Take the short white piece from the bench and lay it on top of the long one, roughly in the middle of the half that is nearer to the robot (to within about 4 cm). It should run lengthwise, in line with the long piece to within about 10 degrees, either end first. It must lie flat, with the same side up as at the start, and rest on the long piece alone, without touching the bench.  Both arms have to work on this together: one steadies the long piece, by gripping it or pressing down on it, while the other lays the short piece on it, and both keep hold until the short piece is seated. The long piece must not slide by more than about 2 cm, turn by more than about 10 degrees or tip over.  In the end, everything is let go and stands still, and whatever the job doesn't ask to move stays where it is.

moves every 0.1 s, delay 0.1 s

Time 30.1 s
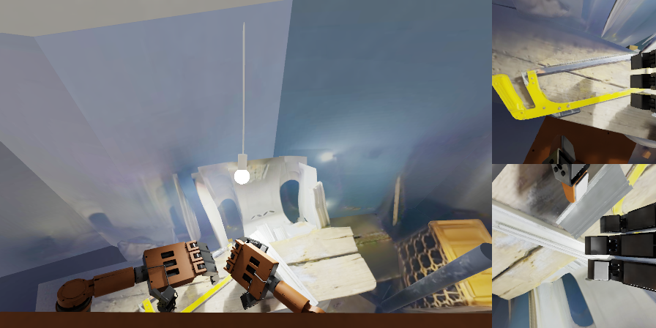C548 R510726320554583512504512401031e594640234 L446710297461585465518544588121e402636215 E500548

R501498499
hold
hold
hold
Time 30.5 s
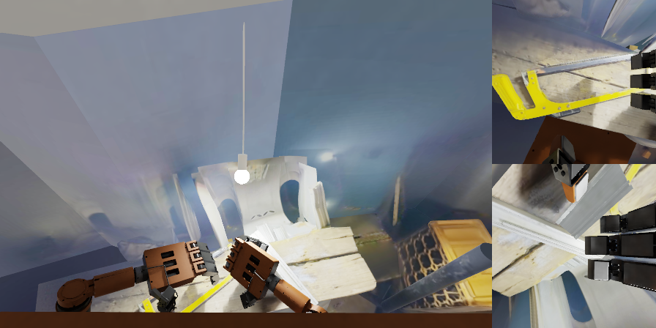C548 R510724320554583512504512401031e594640232 L446710297461585465518544588121e403636215 E500548

hold
R504500499500504500500 L505500503500499500493
R508500498500508500500 L510500505500500500493
R509500496499510500500 L512501506
R509500495499510500500 L512501507
R509499495500510501500e487495483 L512501507
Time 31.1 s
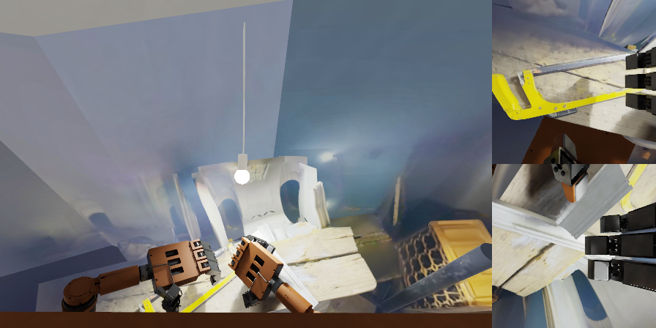C548 R515725319556582506493512401031e589639225 L449711298461585465518545588114e405636217 E500548

R507500497500507501500e493496489 L509500505
R506501495498508501500 L509500505
R509499498499509500500 L511501506
R509500495499510501500 L513501507
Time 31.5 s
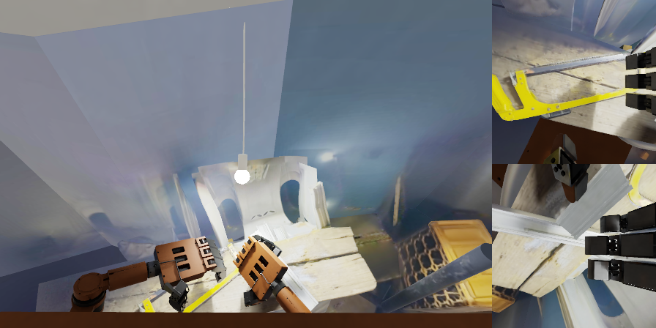C548 R519725318556583499481511403031e583636219 L453711301461585465518545588114e407637219 E500548

R507500496500508500500 L510501505
R506500497500508500500 L509500505
R508499497500509501500e491495494 L511500506
R509499496499510501500e492495494 L512501507
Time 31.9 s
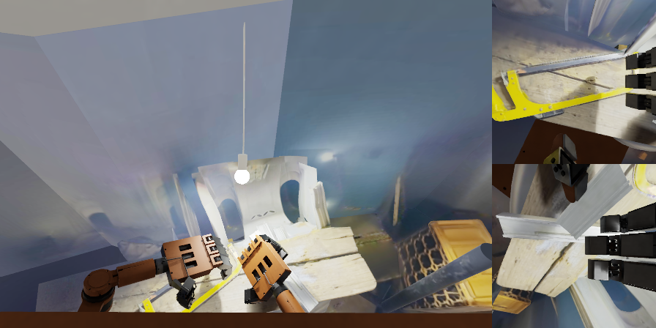C548 R522724317556583492468512406031e577634215 L458711303461585465518545588114e410637221 E500548

R506501496499508501500 L509501505
R507500497499508501500 L509500505
R509499498500509501500 L511501506
R509500497500510500500 L513501507
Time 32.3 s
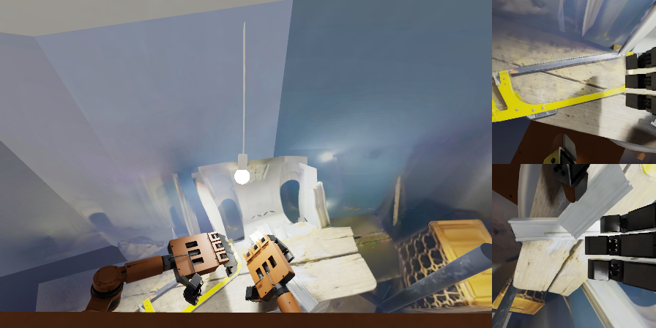C548 R526724316553583484457511411031e573632213 L463712305461585465518545588114e413637224 E500548

R506499497500507500500 L510500506
R506499497499507501500 L509500505
R509500497499509500500 L511501506
R510500497500510500500 L512501507
